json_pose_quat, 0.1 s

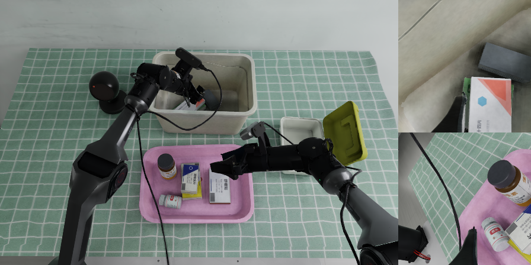R 276 -55 186, 12 87 -48, 62 -44 -65, 70. L 545 23 131, 43 -39 -81, -67 -75 0, 74. Camera 5 -3 862, 46 0 -89, 0 -100 0
{"right": {"position": [0.276, -0.055, 0.186], "rotation": [0.463, -0.822, -0.253, -0.216], "gripper": 0.070}, "left": {"position": [0.545, 0.023, 0.131], "rotation": [0.110, 0.890, -0.340, 0.285], "gripper": 0.074}}

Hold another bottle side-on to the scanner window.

{"right": {"position": [0.281, -0.065, 0.182], "rotation": [0.430, -0.803, -0.341, -0.231], "gripper": 0.071}, "left": {"position": [0.530, 0.029, 0.166], "rotation": [0.117, 0.895, -0.307, 0.302]}}
